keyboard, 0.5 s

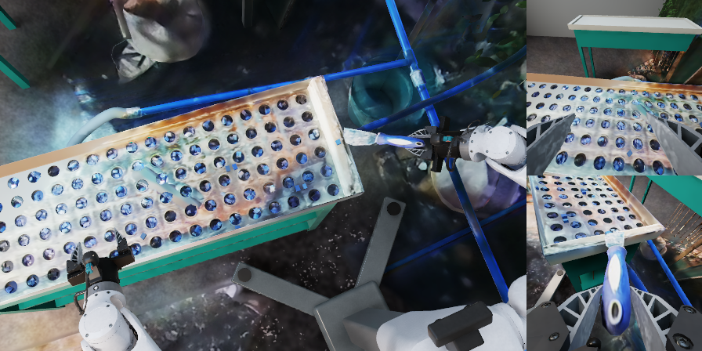R 389 1346 384, -69 68 25, 20 -16 97, 30. L -370 1200 114, -31 57 76, 92 0 38, 83. Camera 1465, 0 98 21, 100 0 0

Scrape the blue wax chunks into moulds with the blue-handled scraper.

R> a14 f15 s3 i1 x30
